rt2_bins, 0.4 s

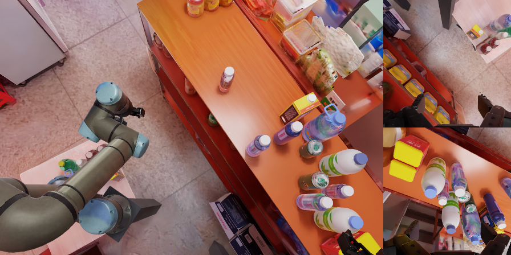R 374 -363 1234, 51 -1 -86, -2 100 -3, 88. L 369 476 869, 6 2 -100, -42 91 -1, 78. Camera 220 71 2058, 20 13 -97, 55 -84 0

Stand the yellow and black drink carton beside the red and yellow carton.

0 128 128 128 128 128 128 0 84 185 59 127 130 163 29
